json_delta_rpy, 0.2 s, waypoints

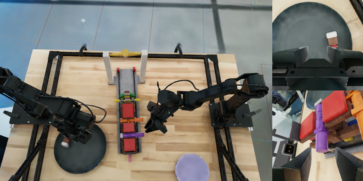R -93 -69 113, -55 69 -47, 69 5 -72, 31. L -140 276 90, -40 11 -91, 47 88 -10, 41. Camera -307 -1 1037, 40 -1 -92, 1 -100 2

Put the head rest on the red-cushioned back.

{"right": {"position": {"x": -0.1, "y": 0.2, "z": 0.2}, "grip": 0.39}, "left": {"position": {"x": 1.9, "y": 9.4, "z": -2.4}, "rotation": {"roll": 1.7, "pitch": 0.9, "yaw": 1.7}}}
